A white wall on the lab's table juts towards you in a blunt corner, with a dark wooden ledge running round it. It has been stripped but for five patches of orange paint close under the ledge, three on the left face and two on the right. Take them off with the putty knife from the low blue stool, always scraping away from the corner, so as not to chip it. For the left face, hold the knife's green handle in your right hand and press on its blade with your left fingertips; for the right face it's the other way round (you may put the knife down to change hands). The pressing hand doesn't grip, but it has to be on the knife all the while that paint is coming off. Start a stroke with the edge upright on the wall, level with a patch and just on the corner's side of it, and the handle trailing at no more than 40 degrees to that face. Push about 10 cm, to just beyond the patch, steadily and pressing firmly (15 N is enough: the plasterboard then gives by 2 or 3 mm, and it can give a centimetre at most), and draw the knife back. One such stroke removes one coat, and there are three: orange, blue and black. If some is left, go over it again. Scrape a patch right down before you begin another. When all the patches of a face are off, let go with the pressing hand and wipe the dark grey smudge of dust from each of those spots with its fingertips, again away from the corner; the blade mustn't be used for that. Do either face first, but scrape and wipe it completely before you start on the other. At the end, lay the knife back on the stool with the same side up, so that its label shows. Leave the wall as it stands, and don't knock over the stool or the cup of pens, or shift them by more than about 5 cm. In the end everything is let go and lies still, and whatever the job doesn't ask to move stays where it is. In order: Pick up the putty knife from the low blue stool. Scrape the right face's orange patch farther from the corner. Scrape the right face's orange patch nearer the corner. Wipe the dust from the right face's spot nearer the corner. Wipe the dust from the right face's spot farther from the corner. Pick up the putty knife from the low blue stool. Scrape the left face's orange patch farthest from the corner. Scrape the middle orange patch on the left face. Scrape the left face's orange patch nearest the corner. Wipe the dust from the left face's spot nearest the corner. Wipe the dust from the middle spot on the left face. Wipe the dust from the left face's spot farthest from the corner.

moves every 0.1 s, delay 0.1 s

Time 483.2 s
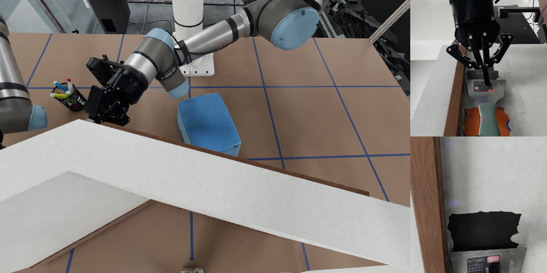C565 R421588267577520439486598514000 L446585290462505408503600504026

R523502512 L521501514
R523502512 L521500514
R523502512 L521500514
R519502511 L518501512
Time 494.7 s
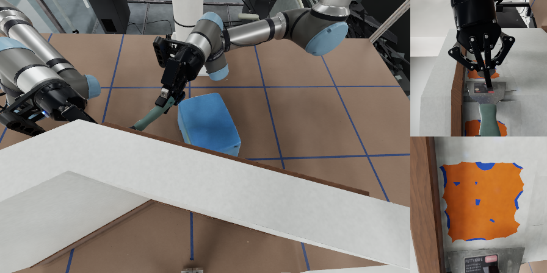C565 R457589287577520439486598515000 L481585311462505408503600504026

R500498496 L501499495
R500498496 L501499496
R500497497 L501499497
R500497497 L501499497
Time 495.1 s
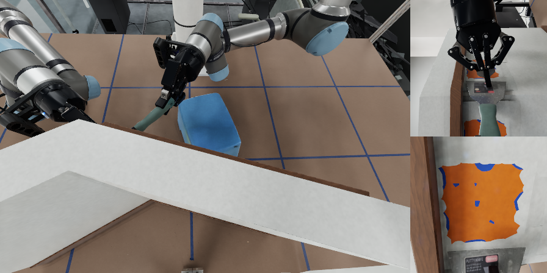C565 R457589286577520439486598515000 L481586310462505408504600504026

R500497498 L501499498
R500497498 L501499498
R500497498 L501499498
R500498498 L500499499
R500498498
R500498498
R500498498
R498498496 L498499497
R496498494 L495499495
R491497491 L490499492
R486497489 L486499490
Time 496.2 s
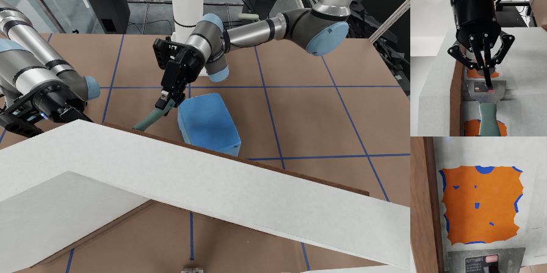C565 R456589285577520439486598515000 L481586309462505408504600504026

R483497488 L482499489
R486497490 L485499491
R485497489 L484499491
R484498489 L483499490
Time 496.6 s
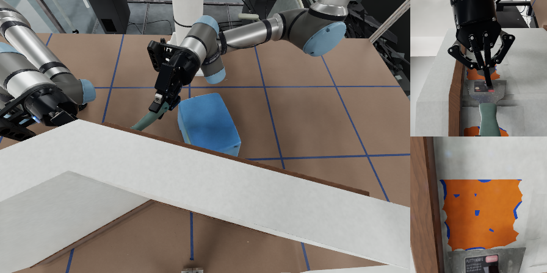C565 R453589283577520439486598515000 L478586307462505408504600504026

R482498488 L481499489
R485498490 L484499491
R484498490 L483499491
R483498489 L483499491
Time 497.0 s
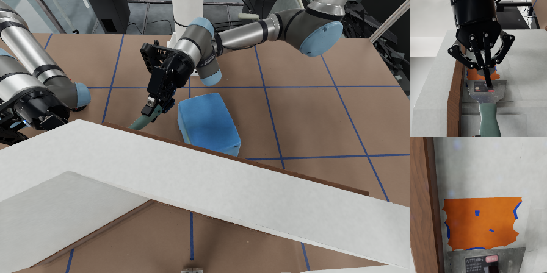C565 R449589281577520439486598515000 L474586304462505408504600504026

R481498488 L481499490
R485498490 L484499492
R484498489 L483499491
R483498489 L483499490
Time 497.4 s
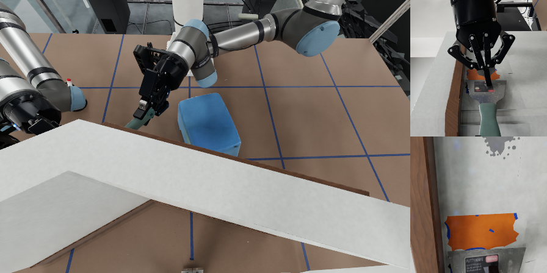C565 R445589278577520439486598515000 L470586302462505408504600504026

R482498488 L481499489
R485498490 L485499491
R484498489 L484499491
R484498489 L483499490
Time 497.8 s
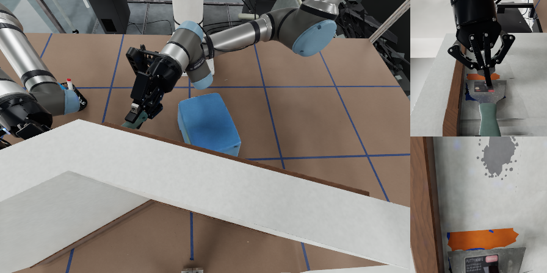C565 R441589276577520439486598515000 L466586300462505408504600504026

R482498488 L481499489
R486497490 L485499491
R487497495 L486499496
R488497500 L488499501
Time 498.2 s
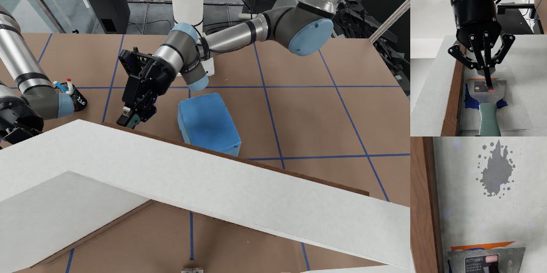C565 R437589274577520439486598515000 L462586298462505408504600504026

R496497505 L496499506
R503498508 L503499510
R510498511 L510501513
R516499512 L516501514
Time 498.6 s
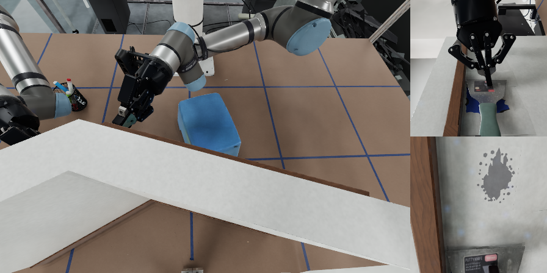C565 R436589275577520439486598515000 L460585298462505408503600504026

R519500513 L519502515
R521499513 L520502515
R521499513 L521502515
R521499513 L521502515
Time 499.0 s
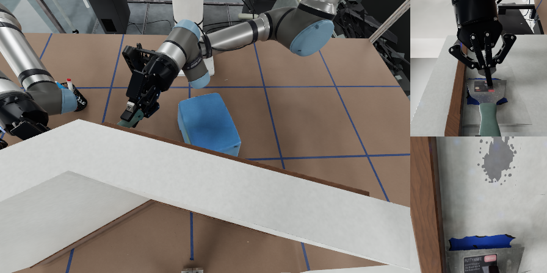C565 R440589278577520439486598515000 L465585301462504408503600504026

R518499511 L518502513
R518499511 L518502512
R519499510 L518502512
R520500510 L520502512
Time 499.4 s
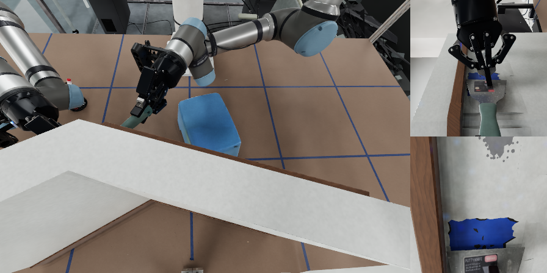C565 R445589280577520439486598515000 L469585304462504408503600504026

R521500511 L521501513
R523499511 L522501513
R524498511 L522501513
R524498511 L522501513
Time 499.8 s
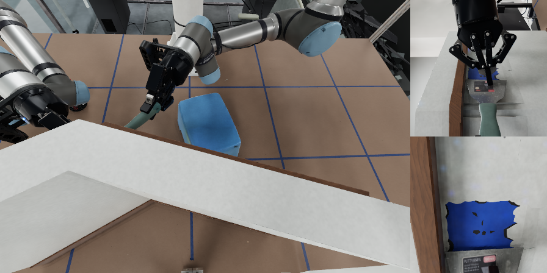C565 R449589283576520439486598515000 L474585306462504408503600504026

R524498511 L522501513
R520498509 L519502511
R514498505 L513502507
R509498501 L508502502
